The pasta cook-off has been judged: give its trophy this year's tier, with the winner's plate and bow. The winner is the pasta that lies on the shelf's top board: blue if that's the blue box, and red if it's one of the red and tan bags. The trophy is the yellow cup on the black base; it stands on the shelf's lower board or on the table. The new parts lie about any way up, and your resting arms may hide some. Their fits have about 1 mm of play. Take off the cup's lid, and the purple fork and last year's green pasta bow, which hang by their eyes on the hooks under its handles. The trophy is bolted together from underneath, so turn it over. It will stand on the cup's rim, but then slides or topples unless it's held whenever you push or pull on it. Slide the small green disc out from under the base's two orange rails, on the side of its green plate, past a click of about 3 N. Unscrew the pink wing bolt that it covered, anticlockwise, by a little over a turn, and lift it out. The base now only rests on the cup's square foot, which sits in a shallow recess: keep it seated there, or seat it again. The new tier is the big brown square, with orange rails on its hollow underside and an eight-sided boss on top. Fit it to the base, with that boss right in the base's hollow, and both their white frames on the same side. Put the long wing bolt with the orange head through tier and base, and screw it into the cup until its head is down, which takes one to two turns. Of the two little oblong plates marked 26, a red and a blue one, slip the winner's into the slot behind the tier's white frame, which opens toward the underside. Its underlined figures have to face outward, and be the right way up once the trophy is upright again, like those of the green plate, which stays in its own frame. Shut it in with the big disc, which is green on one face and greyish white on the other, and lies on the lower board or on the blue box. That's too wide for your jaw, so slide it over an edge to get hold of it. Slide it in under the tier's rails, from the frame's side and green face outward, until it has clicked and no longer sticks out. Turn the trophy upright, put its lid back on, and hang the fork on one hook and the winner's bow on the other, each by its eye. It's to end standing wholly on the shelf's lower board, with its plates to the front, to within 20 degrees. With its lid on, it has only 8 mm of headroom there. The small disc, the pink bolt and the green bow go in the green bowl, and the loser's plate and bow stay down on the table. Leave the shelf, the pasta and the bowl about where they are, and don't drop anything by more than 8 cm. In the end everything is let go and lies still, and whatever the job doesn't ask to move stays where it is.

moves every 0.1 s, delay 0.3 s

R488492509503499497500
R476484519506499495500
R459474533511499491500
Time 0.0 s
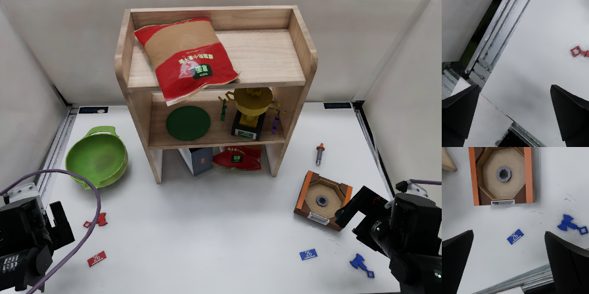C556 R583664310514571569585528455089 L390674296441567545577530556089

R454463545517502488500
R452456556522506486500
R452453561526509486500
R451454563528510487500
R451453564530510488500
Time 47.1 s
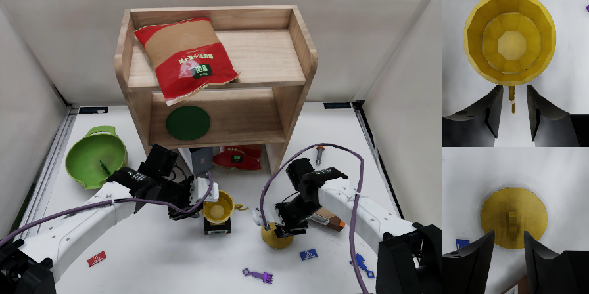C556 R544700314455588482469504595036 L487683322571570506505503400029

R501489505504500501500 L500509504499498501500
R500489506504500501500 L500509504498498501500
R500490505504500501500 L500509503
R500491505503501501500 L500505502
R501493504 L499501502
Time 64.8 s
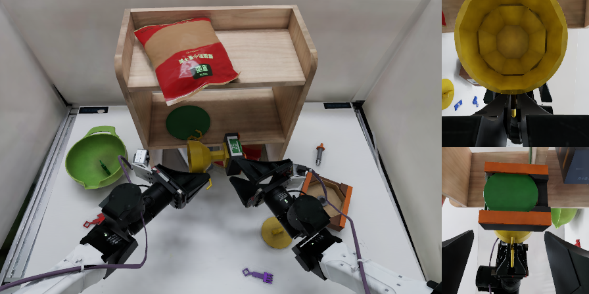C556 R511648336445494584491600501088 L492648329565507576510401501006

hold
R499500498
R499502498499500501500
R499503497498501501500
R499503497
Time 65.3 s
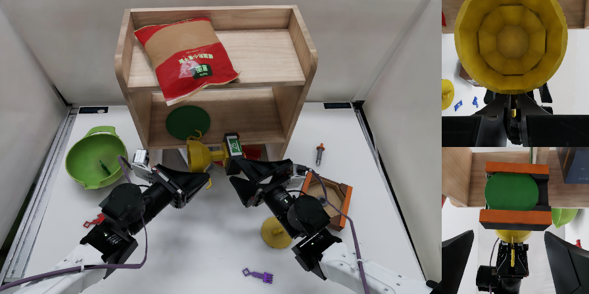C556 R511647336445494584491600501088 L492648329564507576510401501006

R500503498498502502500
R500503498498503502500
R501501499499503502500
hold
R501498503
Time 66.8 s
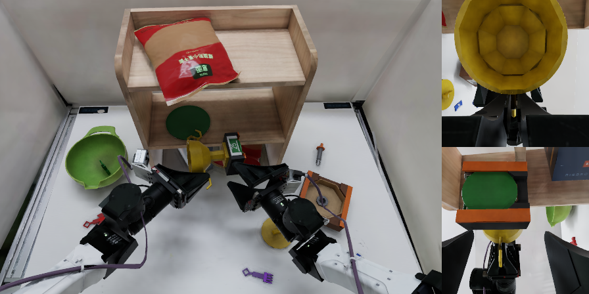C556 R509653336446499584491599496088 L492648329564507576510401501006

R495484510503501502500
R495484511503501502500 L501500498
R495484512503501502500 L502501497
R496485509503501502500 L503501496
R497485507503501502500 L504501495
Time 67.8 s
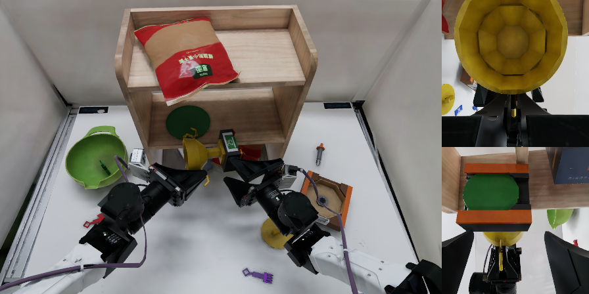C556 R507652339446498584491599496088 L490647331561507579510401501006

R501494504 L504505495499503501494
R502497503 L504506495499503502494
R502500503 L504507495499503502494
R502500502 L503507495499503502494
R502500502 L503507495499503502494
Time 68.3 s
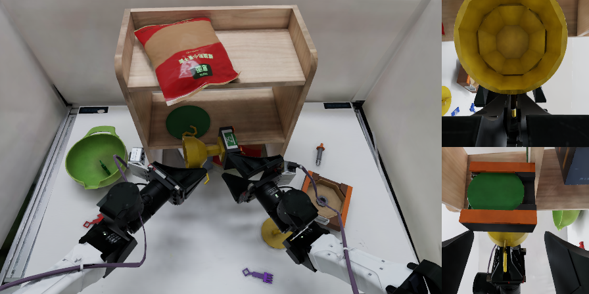C556 R506649340445495584489599499088 L490646331561505579509400500006

R503500502 L503507495499503502494
R503501502 L503507495499503502494
R502500502 L503507495499503502494
R502500502 L503507495499503502494
R502500502 L503507495499503502494
R502500502 L503506496499502502494
R502500501 L503506495498502502494
R502500501 L503506496499502502494
R502500501 L503507496499502502494
R502500501 L503506496499503502494
R502500501 L503506496499502502494
R502499501 L503506496499502502494
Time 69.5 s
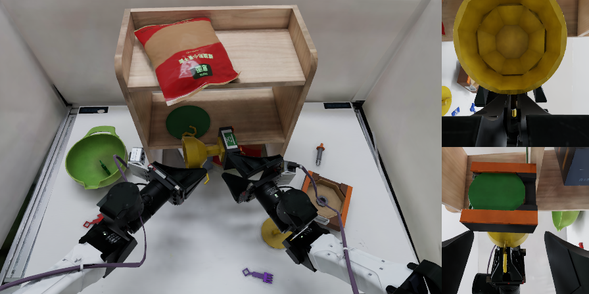C556 R506649340446496584490599498088 L490646331561506579509400500006

R502499501 L503506496499502501494
R502499501 L503506496499502501494
R502499501 L502505496499502501494
R502499501 L502505496
R502499501 L502505496
R502499501 L502505496
R502500501 L502505496
R502499501 L502505496
R502499502 L502505496
R502499501 L502505496
R502499501 L502505496
R502498501 L502504496
R502498501 L502504496
R502498501 L502504497
R502498501 L502504496
R502498501 L502504497
R505498498 L502504496
R507498494 L502504496
R507499494 L502504496
R509498491 L502504497
R510499489 L502503497
R507501485 L491495510499494498494
R506498481501496502500 L480493525500485497494
R505498480501495502500 L479493527500484497494
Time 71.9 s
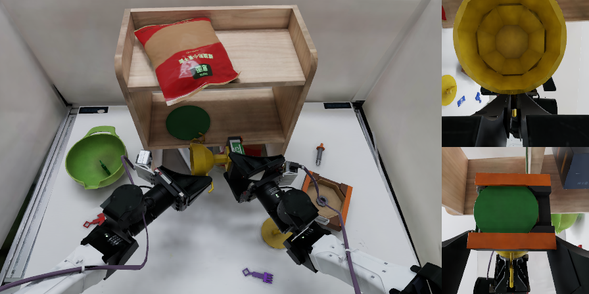C556 R508649340450497586491600498089 L496649323573509568513401499006

R505498479501495502500 L480494527500483497494
R503499481501495502500 L482494526500483498494
R501499484501495502500 L484495523500484499494
R499499486501495502500 L486495521501486499494
R499500486501494502500 L488496518501487500494
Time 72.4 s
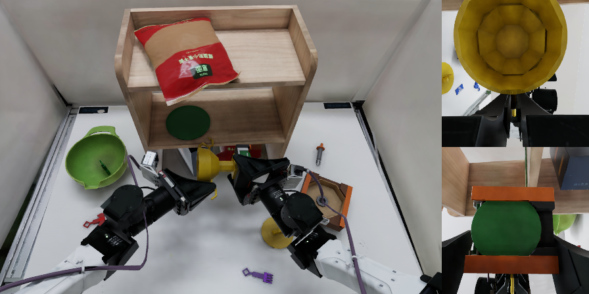C556 R510649338451497587491600498089 L495648324573508567511401500006

R498499486502494502500 L491496514501490500494
R498499485502494502500 L495496510501493500494
R498498487502494502500 L497496506502495500494
R497497490502495502500 L499495503
R496497494501496501500 L501495501
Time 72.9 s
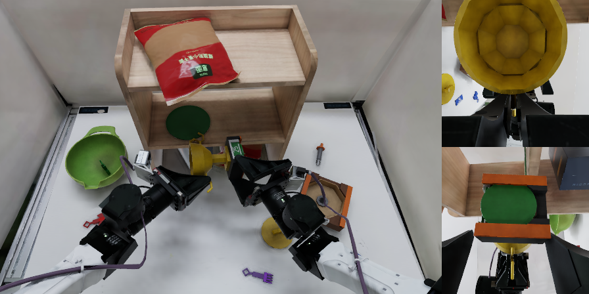C556 R511649337451497587491600498089 L492649328566509575511401502006

R497504497 L504494498502502499494
R498510499497499498500 L505493496502504499494
R499510501497500498500 L505493496502504499494
R499509501 L505493497502503499494
R499507502 L505494497502503499494
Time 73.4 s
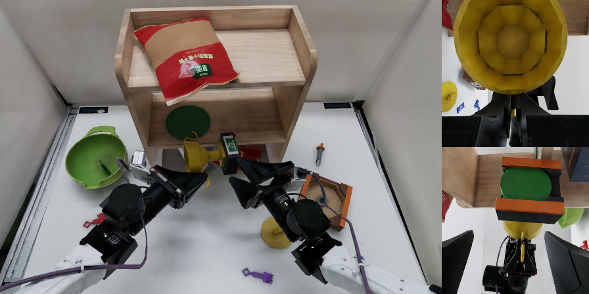C556 R511646334447493585487599501089 L490649330561510578511401504006

R499507502 L503495497502502499494
R499507502 L502497498
R499506502 L501497499
R499505501 L500497500
R500503501 L500498500
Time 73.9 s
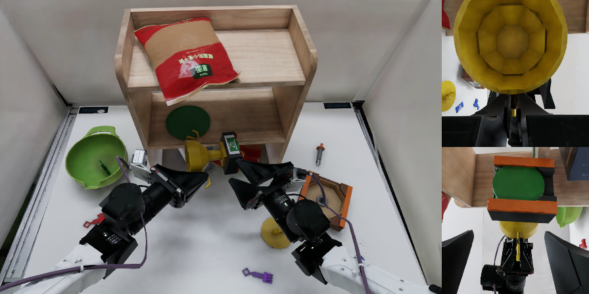C556 R511647334447494585488599500089 L491648330563509577511401502006

R500502501
hold
hold
hold
L500502500
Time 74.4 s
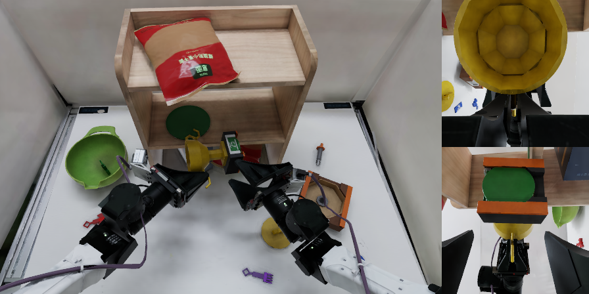C556 R510648335447495585489599498089 L491647330563507577510401501006

L500502500
L500502500
R499498503 L500502500
R498498505 L500502500
R496498506
R495494507 L500502500
R496489505503499502500
R497485505504500502500 L500502500
R498484503504499502500
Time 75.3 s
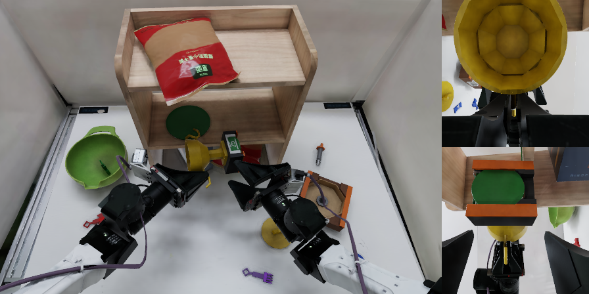C556 R510652336447499585491599496089 L491647330563507577510401501006

R498484502504499503500
R498484502504499503500
R498484502504500502500
R499485502504500502500
R499489501503500502500
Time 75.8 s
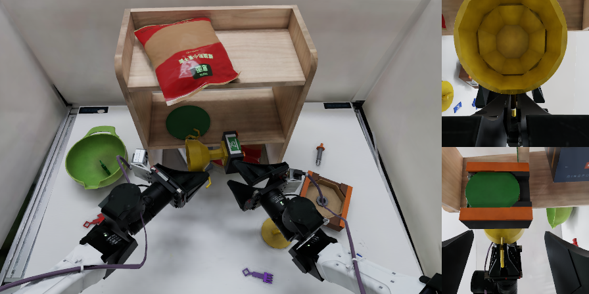C556 R510652336447499585491599495089 L491647330563507577510401501006

R500494500
hold
hold
hold
hold
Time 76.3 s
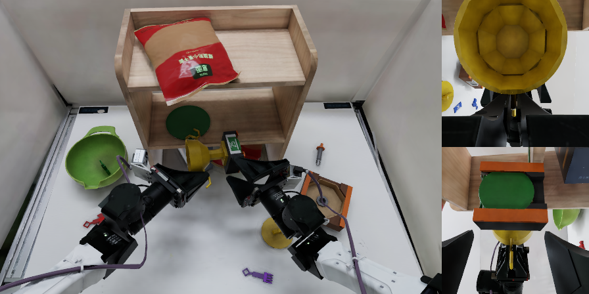C556 R509648337447495585489599499089 L491647330563507577510401501006

R499500502
R498500504
R496500507500499500500
R496502508
R496502508
R496502507
R495500506499498500500
R495500507
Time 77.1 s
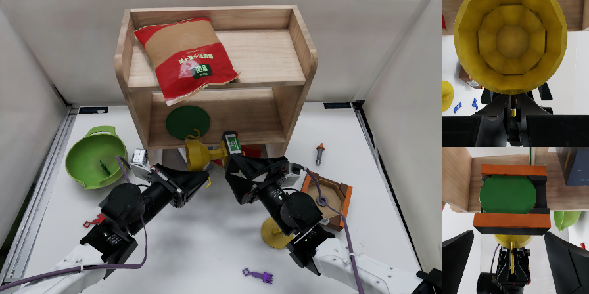C556 R508648339447495585488599499089 L491647330563507577510401501006

R496501505
R498503503
R499503501
R499503501
R499503500
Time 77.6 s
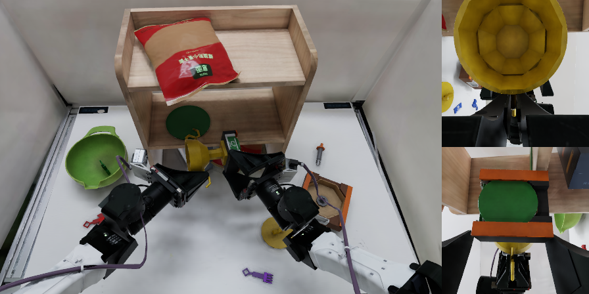C556 R507647341446495584488599499089 L491647330563507577510401501006

R499503500
R499503500
R500503500
R500503501
R500503501
R500502500
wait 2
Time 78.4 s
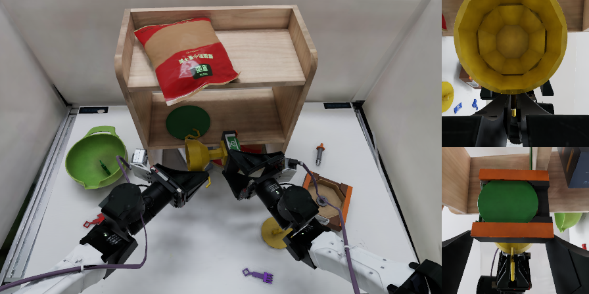C556 R507648341446495584488599498089 L491647330563507577510401501006

hold
hold
hold
hold
hold
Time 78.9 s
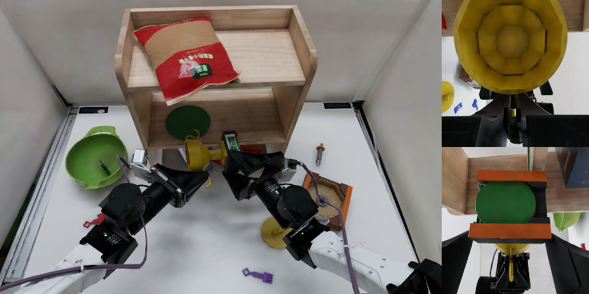C556 R506648341446496584489599497089 L491647330563507577510401501006

R500499500501500500460
R500499500501500500460
R500498500501500500460
R500498500501500500460
R500498500501500500460
R500498500
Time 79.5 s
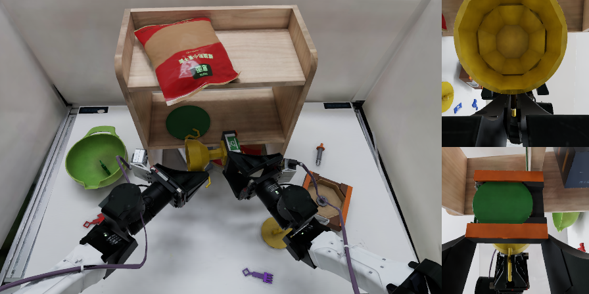C556 R506649341446497584489599497078 L491647330563507578510401501006

R500498500
R500498500
R500498500
R500498500
R500498500
R500498500
R500498500
R500498500
R500498500
R500498500
R500498500
hold
L500501500500501500522
L500501500500501500522
L500501500500500500520
R500496500 L499505500
R500495500 L499507501497499502500
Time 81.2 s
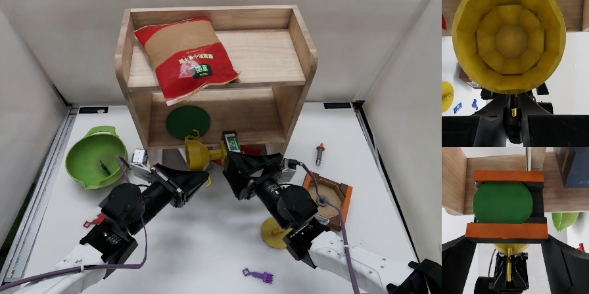C556 R506649341446497584490599497078 L491646330564505577509400499025

R500495500 L498507501497499502500
R500495500 L498506501498499502500
R500495500 L492506493
R500495500 L487504487
R500495500 L484503482
R500495500 L484503482
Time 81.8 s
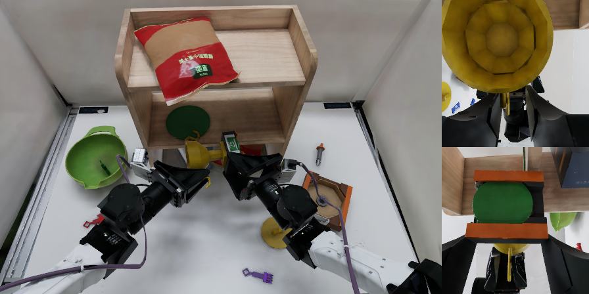C556 R506650341446498584491600497078 L491646329564505577509400499027

R500496500 L488506489
R501498500 L490508492497500502500
L492509494497500502500
L491511493497500502500
L491510492497500502500
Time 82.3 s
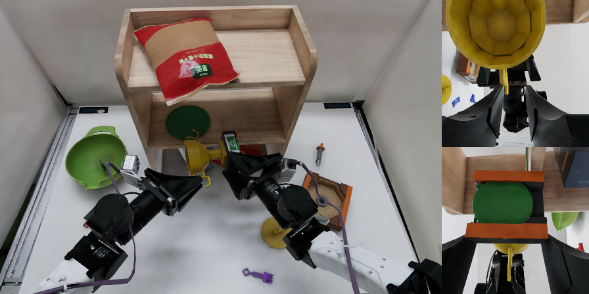C556 R506649341445497584490599497078 L487644323564504577509400498027

L491510492497500502500
L491509493498500502500
L493510495
L495511497497500502500
L497511499497500502500
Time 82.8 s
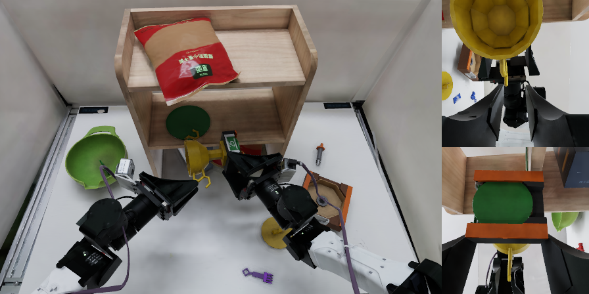C556 R506649341445497584490599497078 L485644321564504577509400498027

L497510499497500502500
L497509500
L497508500
L498508500
L499506499
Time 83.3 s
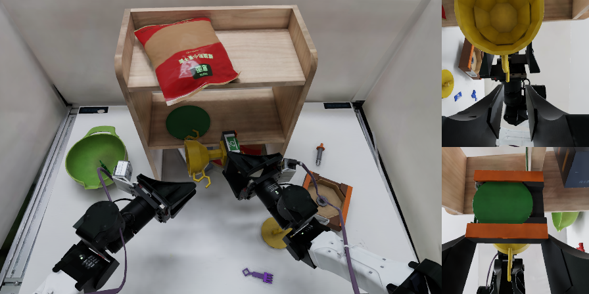C556 R506649341445497584490599497078 L484644320564505577509400499027

L500503499
hold
hold
hold
R506500496501499498490 L500499500501500500540
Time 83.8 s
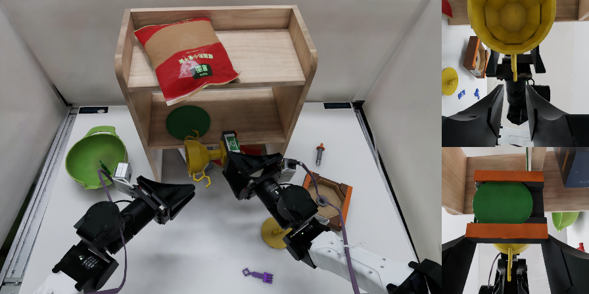C556 R506649341445496584490599497078 L484647320564508577510401502027

R512500493502499495490 L500499500501500500540
R517501489503498491490 L500499500501500500540
R519506484503497488490 L500499500501500500521
R520517478503495481490 L500499500501500500517
R519528475503494475490 L500498500500500499507
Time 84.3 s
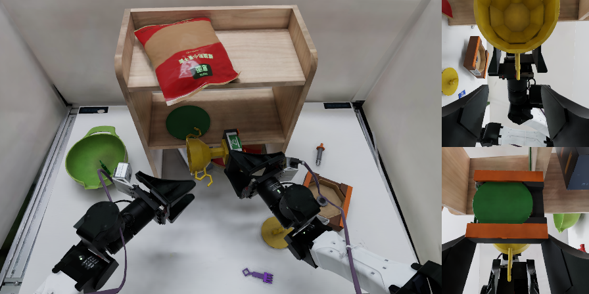C556 R509645341446493584489599501078 L484647320564508577511401501069

R518537470504492469490
R516541466506491464490 L500498501
R511546462508489460490 L500498501
R507551460509487456490 L500498501
R499559457513485451490
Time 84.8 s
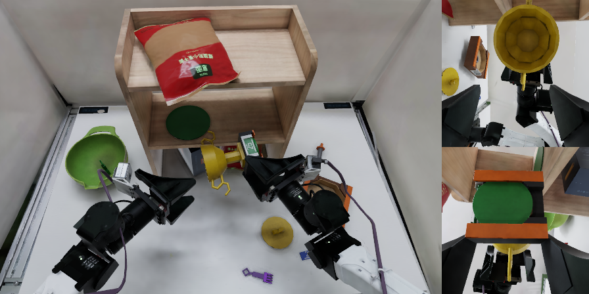C556 R518642335443493582505599512078 L483647320564508577511401501086

R494566455515483447490
R483573454519481444490
R474576452521479442490
R463576457524478443490
R461576464527480445490
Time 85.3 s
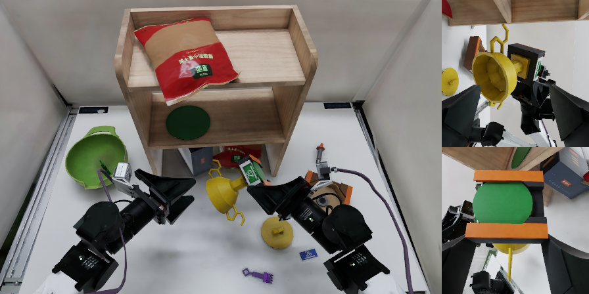C556 R520650319432503573548578541078 L483646320564507577511401501086

R458570477527483451490
R456565486526486456490
R461550496523490466490
R463530502521492477490
R475516508518496488490 L500508496491502511500
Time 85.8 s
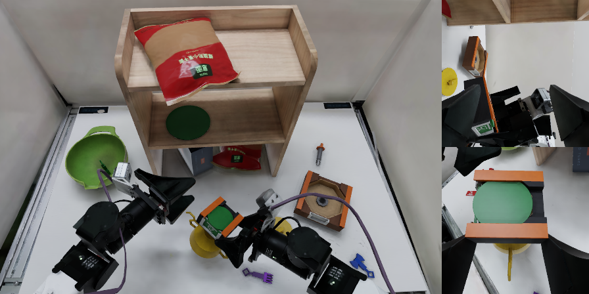C556 R501672301419528552558528576078 L483646320564507577510401501086

R485514509513499494490 L500517492482504522500
R494514507509500497490 L500526488471507534500
R498516504506500497490 L498533483465509542500
R502519501504500496490 L496550476458510548500
R504524498502500495490 L492564468453511553500
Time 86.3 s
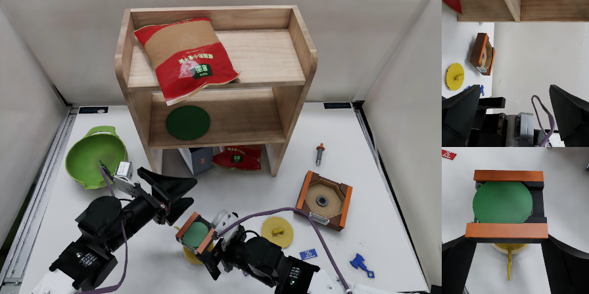C556 R491681302420533551555505583078 L484646320563521574520403511086

R505525497501500494490 L487568462452511553500
R506523496500500494490 L481561460455510553500
R505520496500499494490 L476546459461510548500
R506519496500499494490 L475536460464510545500
R506520495500499493490 L474529462468509540500
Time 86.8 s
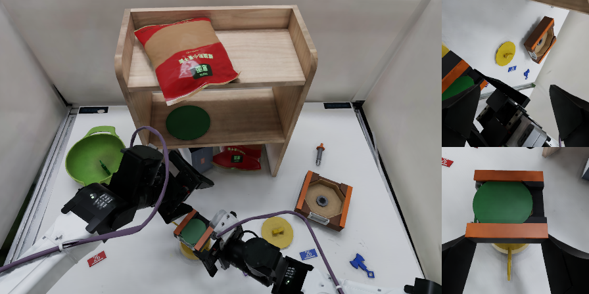C556 R490682303420529552556504583078 L488660319544579542565439546086

R506520495500499493490 L474523464471508537500
R505520495499499493490 L475513468480506527500
R504515497499500495490 L477503473487505519500
R502508498499500497490 L479496477493504512500
R502505499 L483493483496503509500
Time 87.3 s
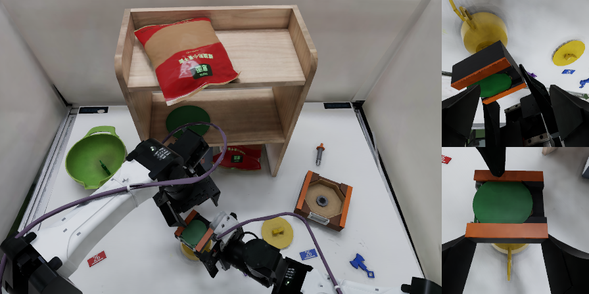C556 R491685302421531552555502583078 L487672313511599506584487553086

R502505499 L487492486497503507500
R502505499 L488492488498503506500
R502505499 L490493489498503506500
R502505499 L491495490498502504500
R502505499 L493497492498501503500
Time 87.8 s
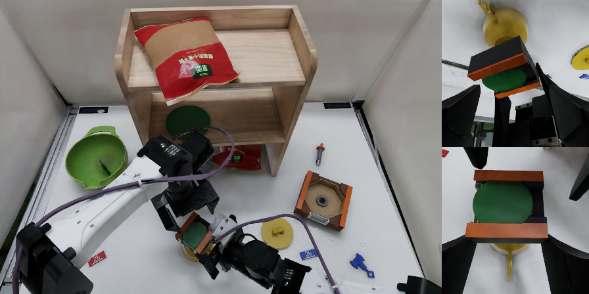C556 R491685302421532552555501583078 L484672311505600502585494553086

R502505499 L496498495
R502505499 L498498498
R502505499
R502504499 L501498501
R502504499 L501498501
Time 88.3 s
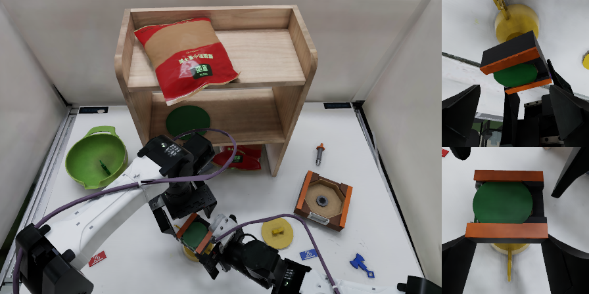C556 R491685302421532552555501583078 L482671308500600499586500551086

R502504499 L501499501
R502504499
R502504499
R502504499 L501501501
R502504499 L501501501
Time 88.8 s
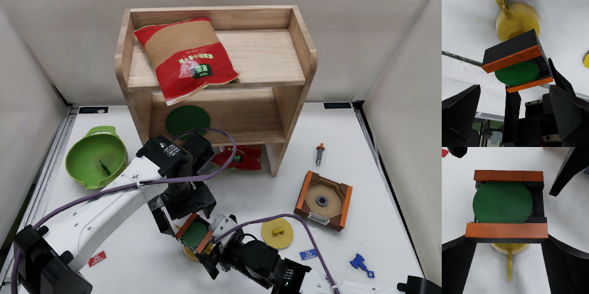C556 R491685302421532552555501583078 L482671308500600500586500551086

R501504499 L502501501
R501504499 L502501501
R501503499
R502501499
hold
R501501499
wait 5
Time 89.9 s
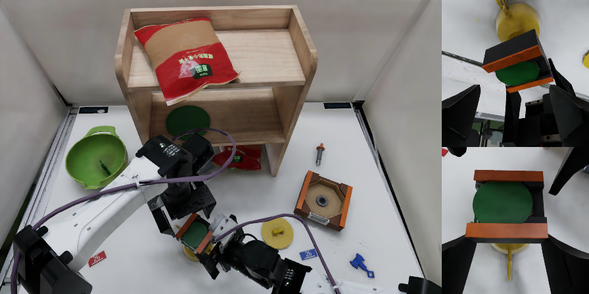C556 R491685302421532552555501583078 L482671308500600500586500551086

hold
hold
hold
L499507499499501501500
L498512498
L497515498
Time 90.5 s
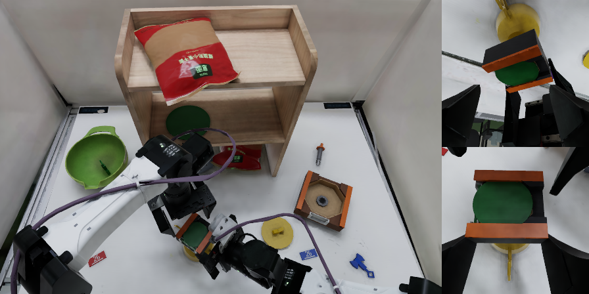C556 R491685302421533552555501583078 L482671308501600500586499551086

L496518496498501502500
L495517495497502502500
L496513496498502502500
L496513496498502502500
L496514496498501502500
L495515495498501502500
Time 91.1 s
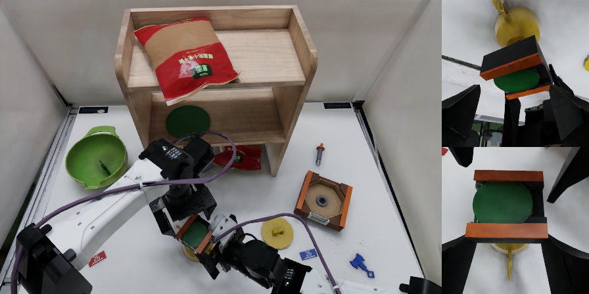C556 R491685302421533552555501583078 L482674308500600500586500550086

L495516495498501502500
L496512496
L496509496
L496506496
L495506496
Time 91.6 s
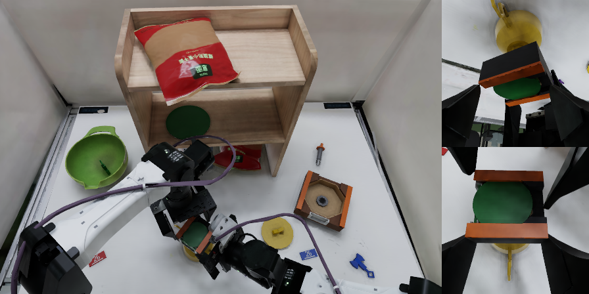C556 R491685302421533552555501583078 L482678308500600499586500550086

L495506496
L495506496
L496505496
L497502497
L498500498
